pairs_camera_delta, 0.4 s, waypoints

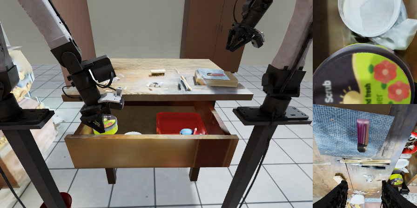R 310 -235 671, -46 78 42, 5 50 -87, 38. L -185 67 575, 25 85 47, 2 48 -88, 86. Camera 286, 2 -87 -50

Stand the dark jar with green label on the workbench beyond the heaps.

R: position x=-1 y=+0 z=+0 rotation rx=+0.0 ry=-0.2 rz=-0.2 grip=+1 | L: position x=+1 y=-98 z=-53 rotation rx=-0.9 ry=-1.5 rz=+0.9 grip=-11
